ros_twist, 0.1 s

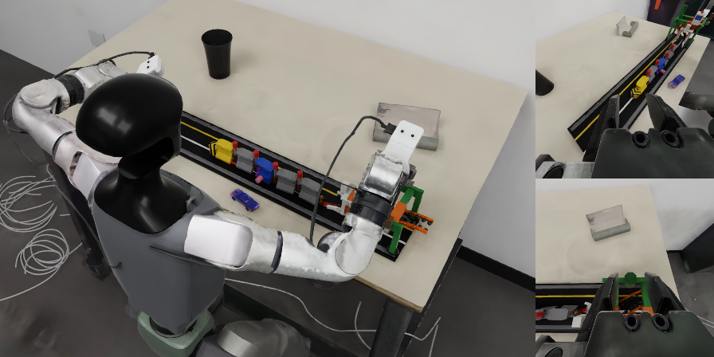R 409 -258 147, 78 2 -63, 1 -100 -1, 36. L 312 238 145, 56 -63 -54, -74 -67 1, 36. Camera -354 -464 923, 56 39 -73, 57 -82 0

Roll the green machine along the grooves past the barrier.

right_twist: {linear: {x: 0.016, y: -0.003, z: -0.030}, angular: {x: 0.00, y: 0.00, z: 0.00}}
right_gripper: {position: 0.035}
left_twist: {linear: {x: 0.000, y: 0.000, z: 0.000}, angular: {x: 0.00, y: 0.00, z: 0.00}}
left_gripper: {position: 0.036}
